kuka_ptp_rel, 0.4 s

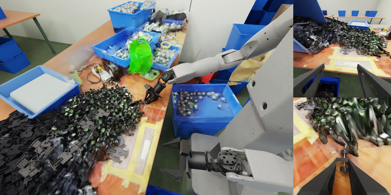R joints -12 -32 33 87 -18 -32 21, 605 -120 14, 53 52 -67, 70 -71 0, 30. L joints -30 4 4 -126 3 26 1, 450 261 160, 94 2 -35, 1 -100 -3, 89. Camera 480 431 676, 15 -65 -74, -97 -22 0

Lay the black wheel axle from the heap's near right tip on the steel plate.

R: PTP_REL {A1 0.65, A2 -0.85, A3 -0.77, A4 3.04, A5 -0.40, A6 -2.05, A7 -0.08}
R: GRIP(23.7)
